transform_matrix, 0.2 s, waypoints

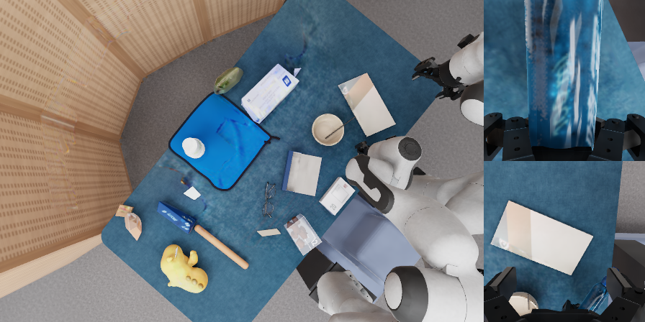R 317 -429 287, 0 0 -100, -100 -2 0, 85. L 257 -204 26, -1 3 -100, -87 49 2, 2. Camera 569 161 1167, 3 -4 -100, -76 -65 0
right matrix: 0.019 -1.000 -0.003 0.317 -1.000 -0.019 0.001 -0.429 -0.001 0.003 -1.000 0.287; gripper: 0.085
left matrix: -0.488 -0.873 -0.006 0.257 -0.872 0.488 0.028 -0.204 -0.022 0.019 -1.000 0.026; gripper: 0.002

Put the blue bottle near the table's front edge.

right matrix: 0.019 -1.000 -0.002 0.317 -1.000 -0.019 0.001 -0.429 -0.001 0.002 -1.000 0.287
left matrix: -0.490 -0.872 0.004 0.265 -0.871 0.490 0.011 -0.217 -0.012 0.002 -1.000 0.020; gripper: 0.000
